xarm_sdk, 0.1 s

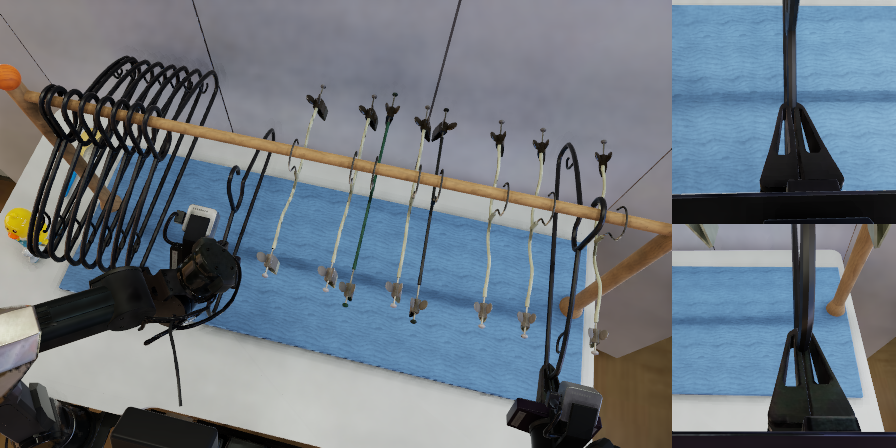R 246 -430 209, 93 2 -38, 2 -100 0, 4. L 335 95 165, 75 1 -66, 1 -100 0, 4. Camera 51 -167 982, 41 10 -91, 24 -97 0
right.set_servo_cartesian([245.6, -430.1, 209.5, -179.4, -67.7, 0.8])
right.set_gripper_position(35)
left.set_servo_cartesian([335.0, 95.4, 165.4, -179.9, -48.5, 0.4])
left.set_gripper_position(33)

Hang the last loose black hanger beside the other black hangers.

right.set_servo_cartesian([247.9, -430.1, 212.6, -179.5, -68.6, 0.7])
right.set_gripper_position(0)
left.set_gripper_position(0)
